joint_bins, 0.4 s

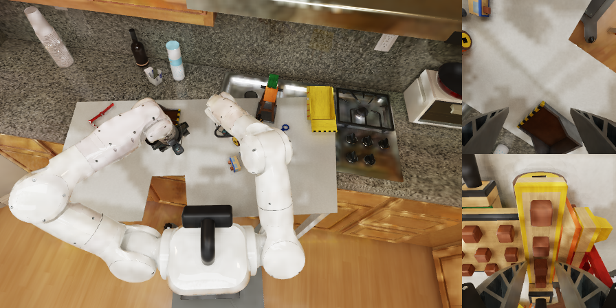R joints -136 98 111 -74 48 5 57, 560 -156 106, 30 -40 -87, 81 59 1, 31. L joints -68 -50 46 -110 -31 -6 -69, 418 138 225, 33 -5 -94, -52 83 -22, 66. Camera -117 -39 1085, 48 -3 -88, -3 -100 2

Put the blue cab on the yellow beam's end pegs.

151 129 138 122 139 128 146 94 117 148 142 125 142 118 117 198
